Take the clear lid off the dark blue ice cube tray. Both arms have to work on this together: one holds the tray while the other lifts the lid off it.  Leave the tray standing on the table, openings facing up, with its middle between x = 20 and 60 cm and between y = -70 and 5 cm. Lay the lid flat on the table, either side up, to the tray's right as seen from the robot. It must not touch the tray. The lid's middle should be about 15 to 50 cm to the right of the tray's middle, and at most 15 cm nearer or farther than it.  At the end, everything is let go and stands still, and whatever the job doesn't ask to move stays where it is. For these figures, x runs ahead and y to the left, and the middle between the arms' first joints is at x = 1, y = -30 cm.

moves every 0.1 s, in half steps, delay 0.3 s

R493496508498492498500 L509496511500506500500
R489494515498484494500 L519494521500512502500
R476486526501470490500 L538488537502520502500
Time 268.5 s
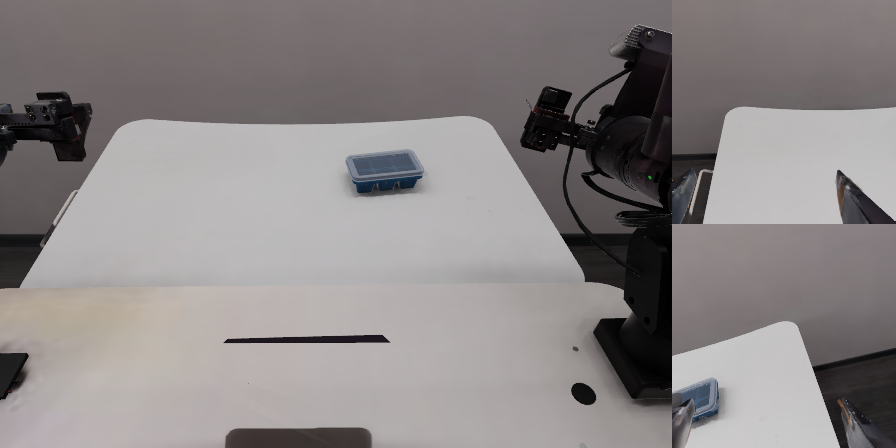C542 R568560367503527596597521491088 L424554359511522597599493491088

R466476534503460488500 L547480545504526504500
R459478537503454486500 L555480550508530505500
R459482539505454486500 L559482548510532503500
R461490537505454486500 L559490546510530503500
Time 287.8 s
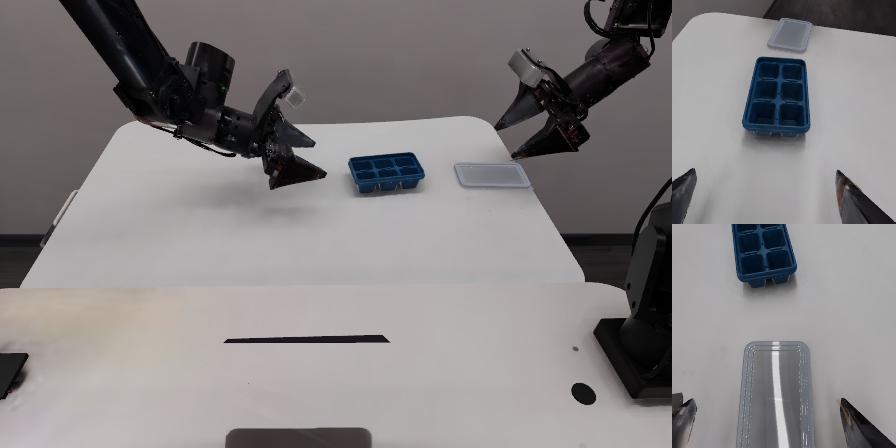C542 R567588402429571498500503600087 L494592392588544517521495402087

hold
hold
hold
hold
hold
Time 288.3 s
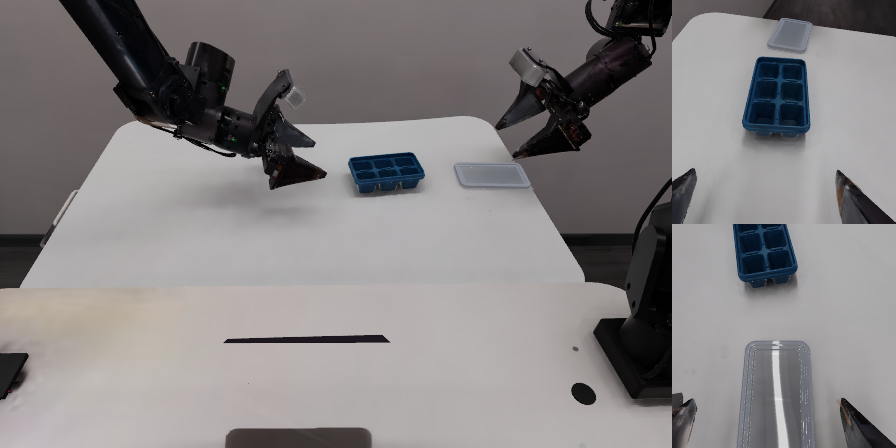C542 R567588402429571498500503600087 L494592392588544517521495402087

hold
hold
hold
hold
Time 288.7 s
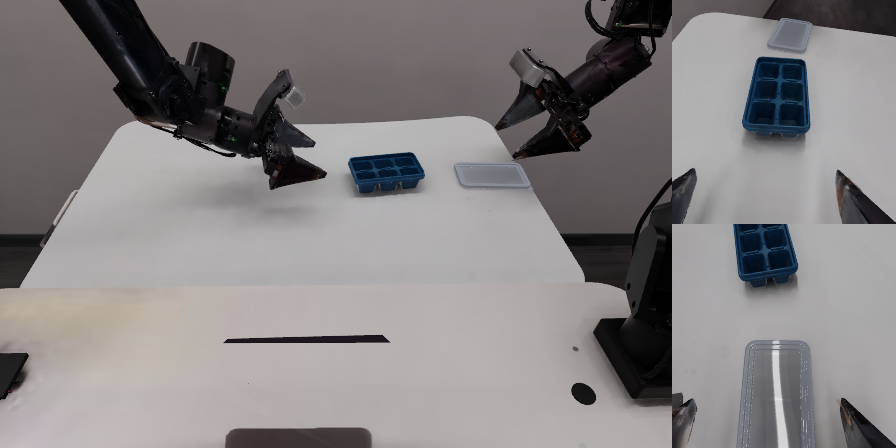C542 R567588402429571498500503600087 L494592392588544517521495402087

hold
hold
hold
hold
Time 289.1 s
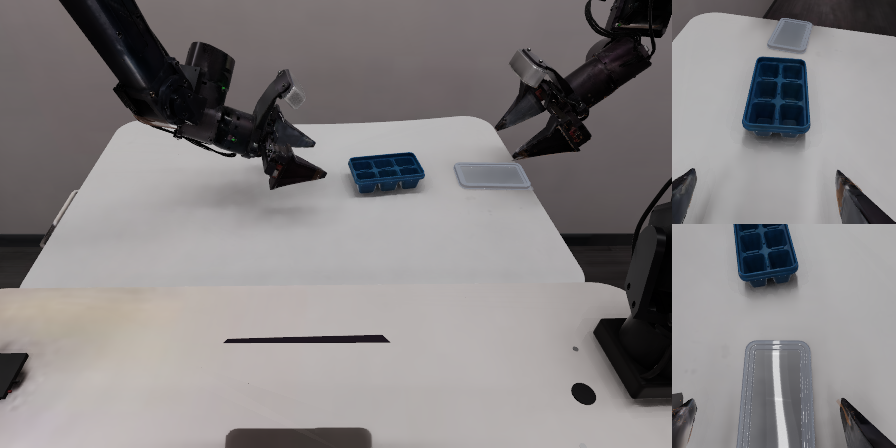C542 R567588402429571498500503600087 L494592392588544517521495402087

done
